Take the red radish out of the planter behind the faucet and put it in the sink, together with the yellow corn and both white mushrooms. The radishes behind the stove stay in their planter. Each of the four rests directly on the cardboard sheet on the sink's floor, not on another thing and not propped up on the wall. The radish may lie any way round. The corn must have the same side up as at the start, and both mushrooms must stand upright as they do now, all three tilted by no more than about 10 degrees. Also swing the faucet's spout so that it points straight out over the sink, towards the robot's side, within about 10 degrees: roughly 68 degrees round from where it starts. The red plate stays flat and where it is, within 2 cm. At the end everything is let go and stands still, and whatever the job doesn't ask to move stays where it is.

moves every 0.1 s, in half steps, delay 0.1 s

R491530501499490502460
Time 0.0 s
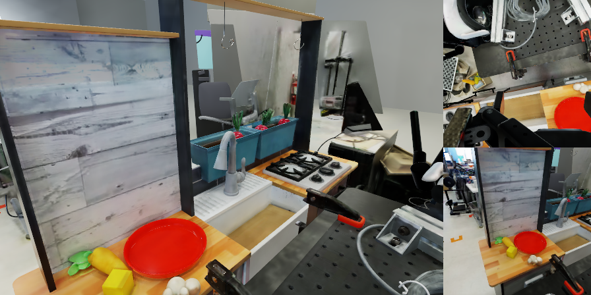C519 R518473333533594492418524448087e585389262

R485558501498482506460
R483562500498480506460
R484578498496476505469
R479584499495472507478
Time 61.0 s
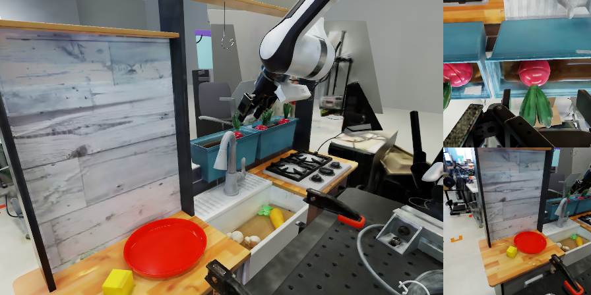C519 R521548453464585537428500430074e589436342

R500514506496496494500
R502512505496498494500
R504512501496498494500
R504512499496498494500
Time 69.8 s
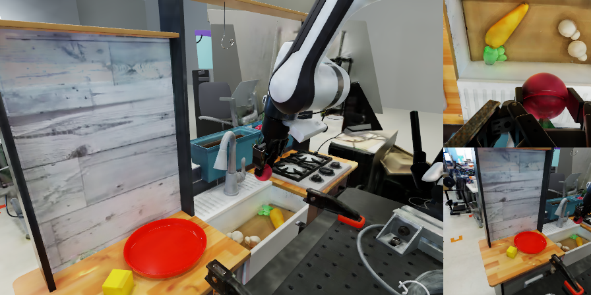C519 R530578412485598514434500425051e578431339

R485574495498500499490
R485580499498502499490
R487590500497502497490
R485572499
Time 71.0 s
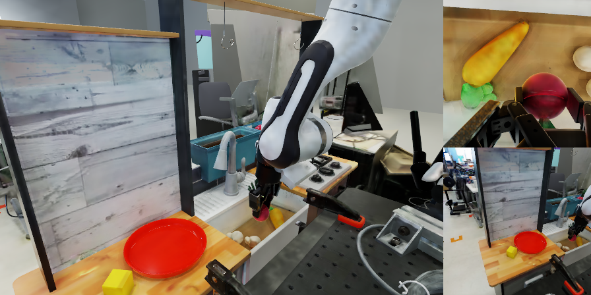C519 R530610410490599508435500424051e570456347

R489538500
R489532500
R489526500
R490520498
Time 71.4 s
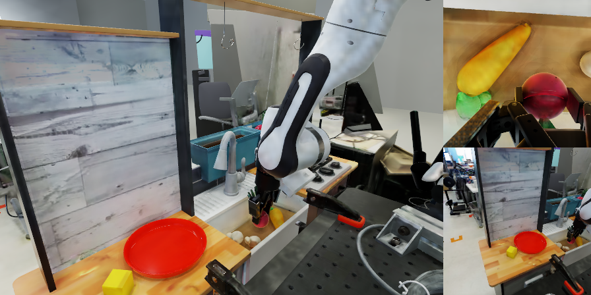C519 R530616410491599507435500424051e570461348

R488518498
R488518498
R489516496
R489514496
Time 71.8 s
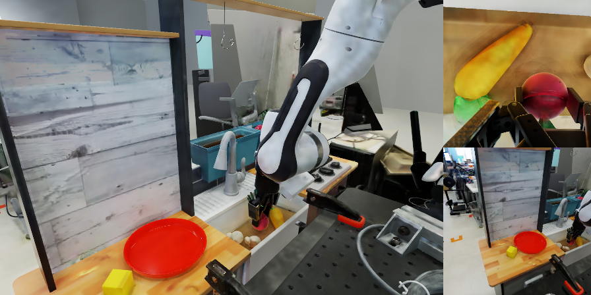C519 R530618410491599507435500424051e569463348

R491510497
R491508497
R491506497
R489504496
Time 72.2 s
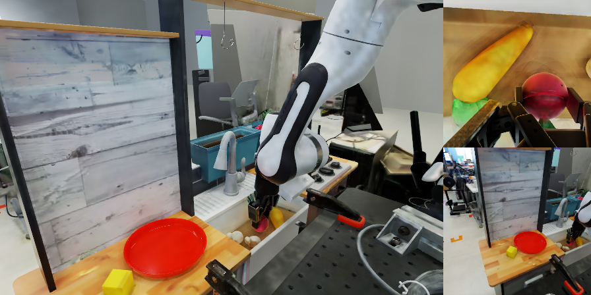C519 R530619410491599507435500424051e569464348

R489502496
R489502496
R491502495
R494502494
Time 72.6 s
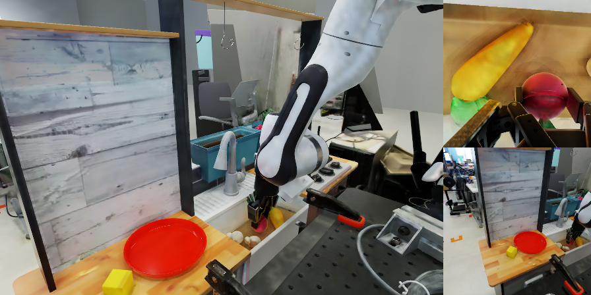C519 R529620411490599508435500424051e569465348

R496500494
R498500495
R498500493
R498500493
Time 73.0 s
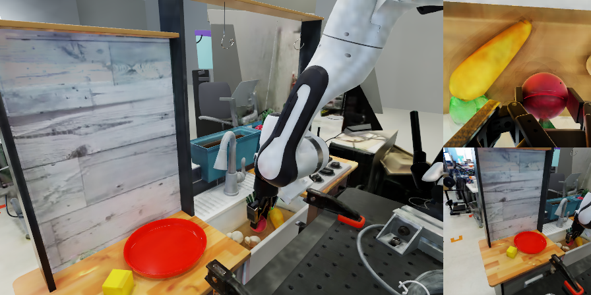C519 R529620411490599509435500424051e569465348

R498500493
R500500494
R500500494
R500500494498500499514
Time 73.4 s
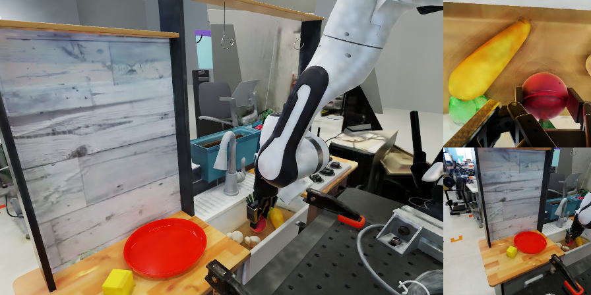C519 R528620411489599509434500425051e569465348

R500500494498500499513
R500500494498500499513
R501498498500500500507
R500496506
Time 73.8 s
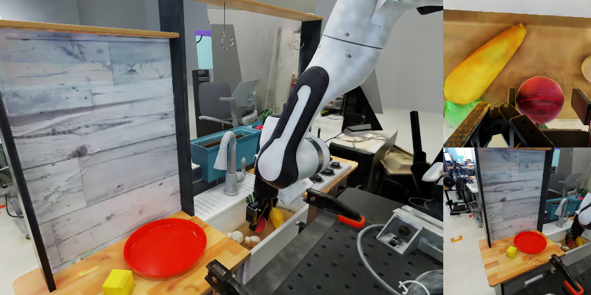C519 R528620409489599508434499424064e569465348

R501494509
R501494509
R501494509
R502494507
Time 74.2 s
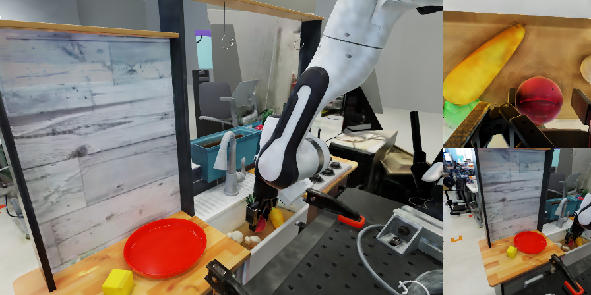C519 R528620409489599509434499425064e569465348

R502496507
R502496505
R506466502
R510436497
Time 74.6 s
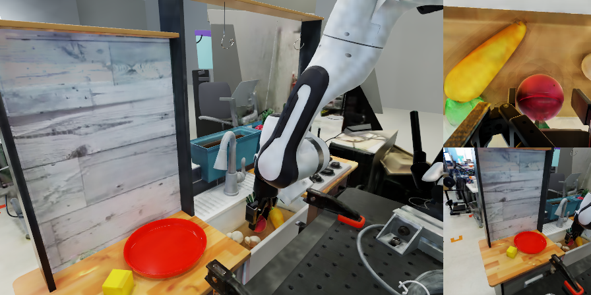C519 R528620410489599509434500425064e569464348

R515394488
R521362478
R522342468
R522332457494498498500
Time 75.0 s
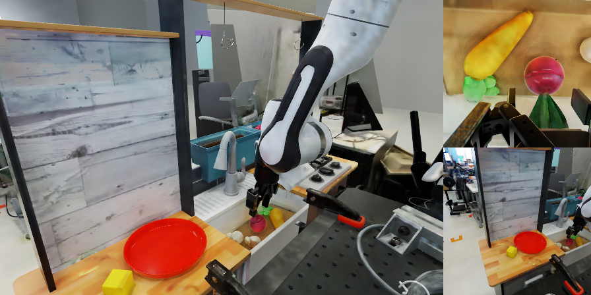C519 R528607413489599512434501425064e570455347

R516338450494514498480
R512348449496528499480
R503356450498540499483
R495362454500546500493
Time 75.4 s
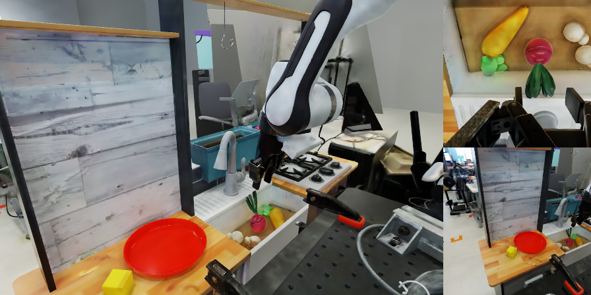C519 R529582412488598515427502432043e572433340

R490364458502550501500
R490362462504552501500
R484364467506552502500
R481368470506554502500
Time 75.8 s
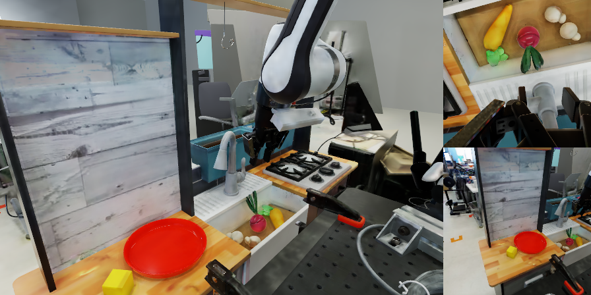C519 R525563410490597522412502452044e568419329

R472382473506554500500
R464396476504554501500
R450420480504554501500
R442438485504554501500
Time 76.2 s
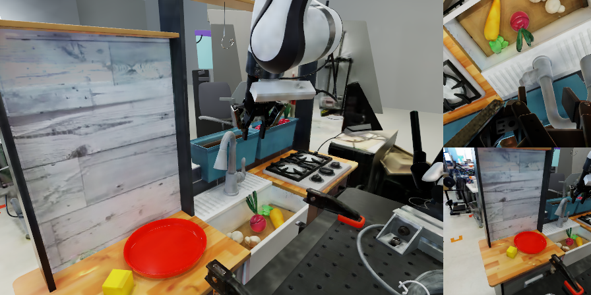C519 R520548409494596529403502474044e562410318

R431462490504552501500
R422478499504552501500
R445490506503536499500
R457516519501528496500
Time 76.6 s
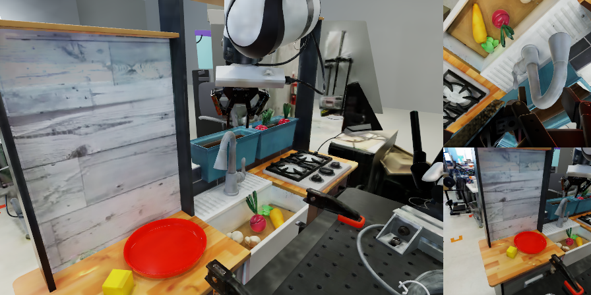C519 R509541407499594533400498500044e554407311

R468540529502522494500
R483562536500514494500
R488570534498508493500
R493568531498502493500
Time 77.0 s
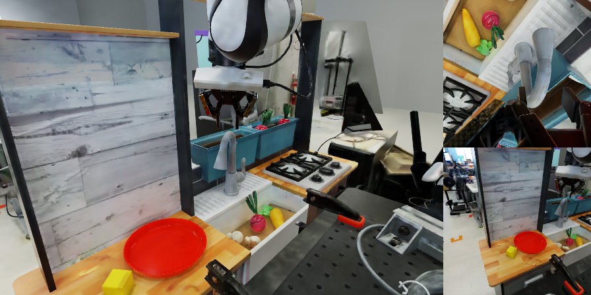C519 R504543409502594534401498512044e549410311

R496556528
R495546526
R494538523
R494534521
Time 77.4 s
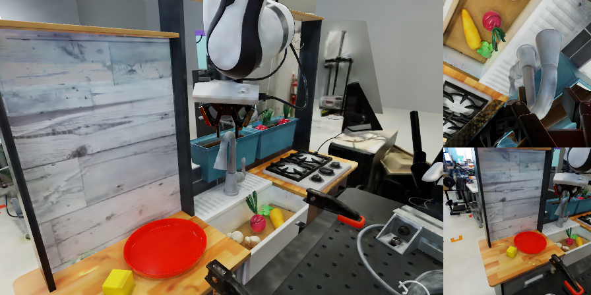C519 R504550411504594533401500513044e546415315

R494534521
R495534519
R495536519
R494532517
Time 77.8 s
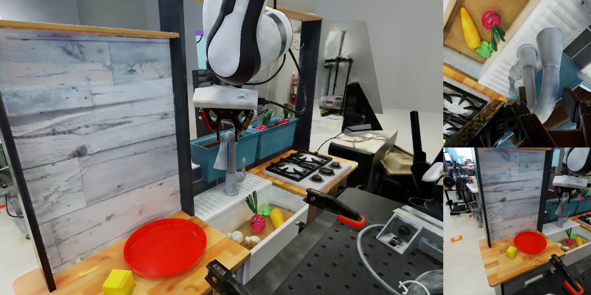C519 R504552413505594534401500513044e544417316

R493526514
R493520512
R494516511
R495516509
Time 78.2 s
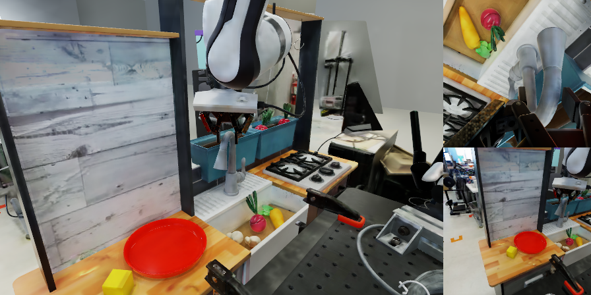C519 R504554414505594534401500513044e544418317

R495516509
R494512504
R495508502
R496502499
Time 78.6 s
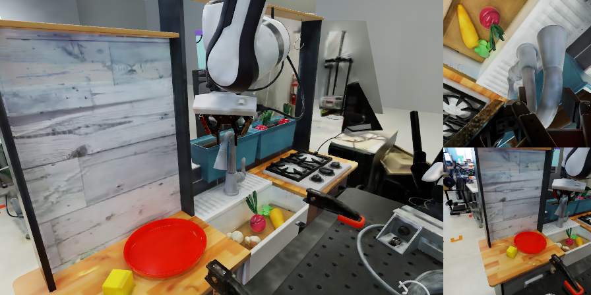C519 R504556415505594534401501513044e543420318

hold
R499496497
R501496498
R501496496
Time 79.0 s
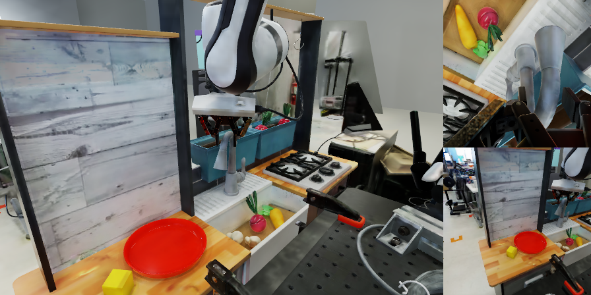C519 R503556415504594534401500512044e543420319

R501498496
R501498496
R501498496
R501498496
R503498497
R503498497
R503498497
R503498497
R501498496
R501498496
R501498496
R501498496
R501498496
R511498493500490500500
R520498492500478500500
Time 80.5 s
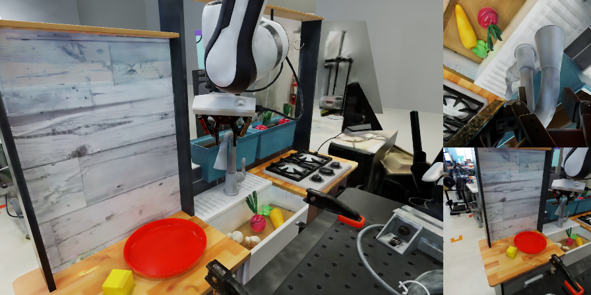C519 R503556415504594534401500511044e543420319

R532498493500464500500
R541498491500456500500
R546496495502450501500
R546496497502446501500
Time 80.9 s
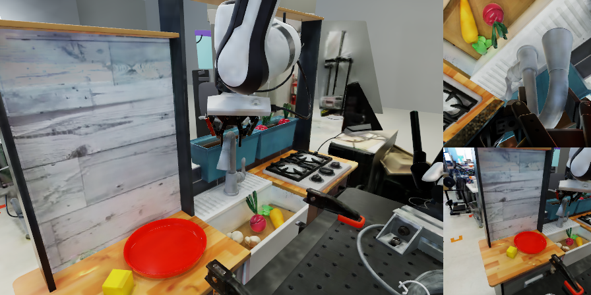C519 R507557414499594533400500495044e548419321

R544496501502444501500
R541496504502444501500
R538496512502444501500
R533498514502448501500
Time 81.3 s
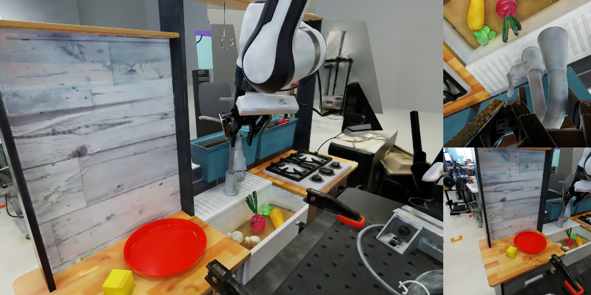C519 R514556414489594531405500468044e560417325

R523498513502460501500
R517502512503468499500
R510508512501474498500
R509510512501474498500
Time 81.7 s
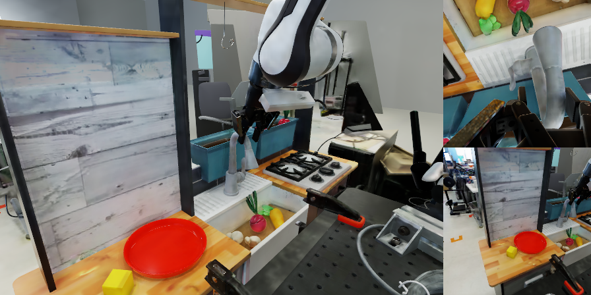C519 R518554416482594529414500450044e572417329

R509514512498482499500
R512516515499484497500
R512518515499486497500
R509518516499488497500
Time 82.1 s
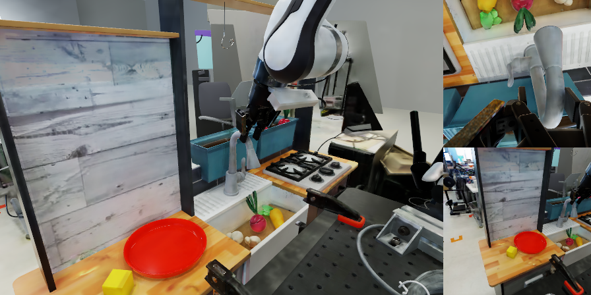C519 R519554417479594528419500441044e576417330

R507518515499490497500
R507518517497492497500
R505516517497494497500
R502516518
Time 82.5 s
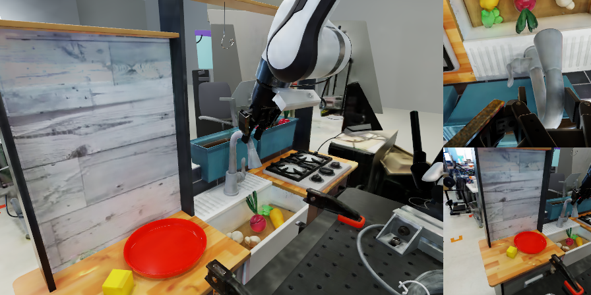C519 R521554417478594527423500436044e579418331

R501516520
R501516520
R500514517
R500512513
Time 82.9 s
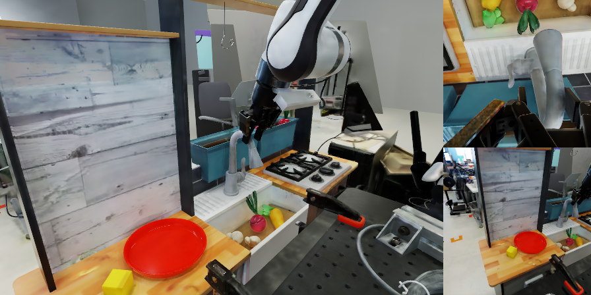C519 R521555418478594526424500435044e580419331

R499506508
hold
hold
R501496496
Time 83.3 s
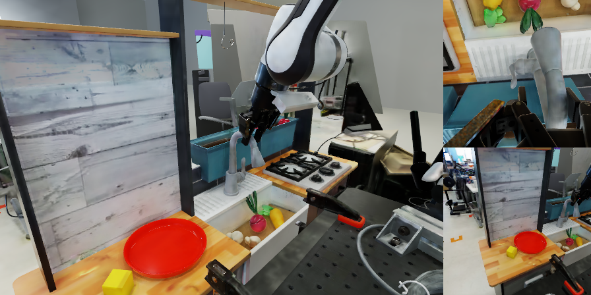C519 R521556420478594526424500435044e580421333

R501496496
R501496496
R502496494
R502496494
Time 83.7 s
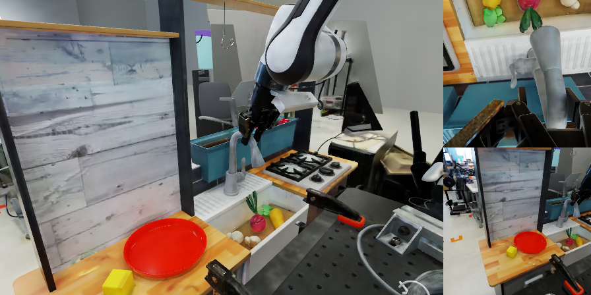C519 R521556420478594526423500436044e580421333

R504496495
R504498495
R504498495
R504498495
R504498495
R504498495
R503498497
R503498497
R501498498
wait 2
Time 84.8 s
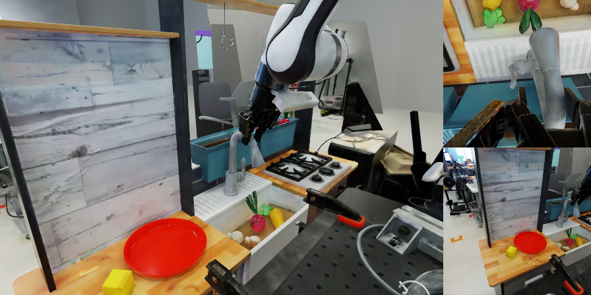C519 R521556419478594526423500436044e580420333

hold
hold
R508478490497500497540
R515456476494498494540
R535432451487496489540
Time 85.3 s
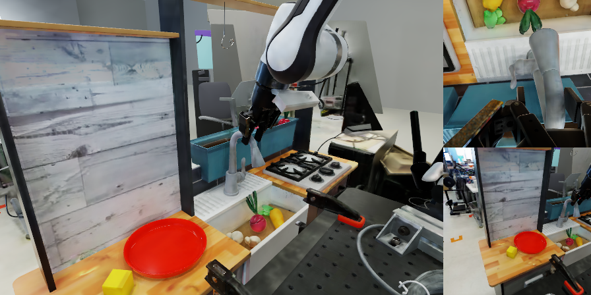C519 R521555419479594525423500436051e581419331

R550416431482496485532
R557428423484496486523
R556446427485494488515
R545466435488494491506
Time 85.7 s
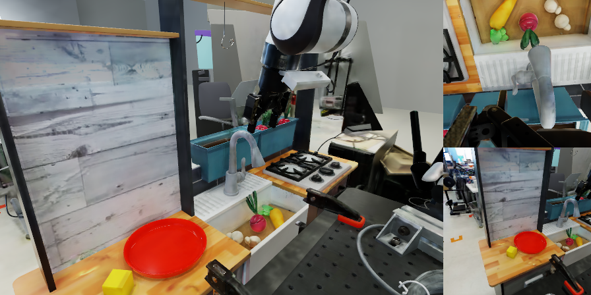C519 R528546411486597518424501435085e584411324

R533480448489494496500
R523486459492496497500
R511488474496496501500
R507488481496496501500
